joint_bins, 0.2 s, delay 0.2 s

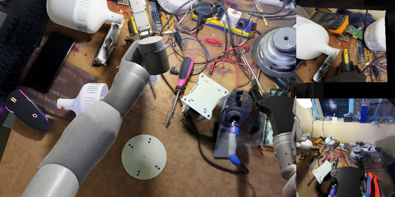R joints -22 9 3 -120 7 24 7, 462 -227 191, 95 16 -27, 16 -99 0, 72. L joints -45 -5 37 -40 -64 25 54, 632 109 23, 57 21 -79, 35 -94 0, 30. Camera 166 33 1009, 27 3 -96, 10 -99 0

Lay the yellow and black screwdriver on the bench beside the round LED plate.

128 128 128 128 128 128 128 255 133 130 127 114 126 132 138 1
